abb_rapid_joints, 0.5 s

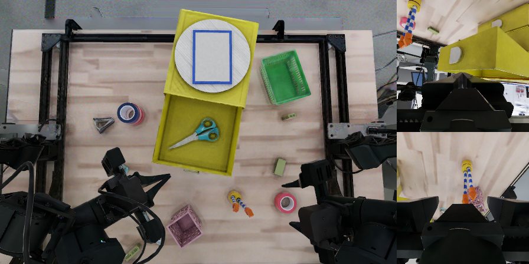R joints 32 69 67 -62 11 20, -120 -208 220, -8 49 -87, -99 -17 0, 78. L joints -25 85 67 -29 -41 -41, -60 67 235, 38 -75 -54, 86 51 -10, 0. Camera 1 3 699, 8 -2 -100, 0 -100 2
T_ROB_R: MoveAbsJ [32.0,69.0,67.4,-61.6,10.6,19.8], vmax, fine, tool0;
T_ROB_R: g_MoveTo 78.1;
T_ROB_L: MoveAbsJ [-24.6,84.9,66.7,-28.5,-40.9,-40.8], vmax, fine, tool0;
T_ROB_L: g_MoveTo 0.0;

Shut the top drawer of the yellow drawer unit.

T_ROB_R: g_MoveTo 78.7;
T_ROB_L: MoveAbsJ [-25.0,85.4,60.8,-27.0,-41.6,-39.6], vmax, fine, tool0;
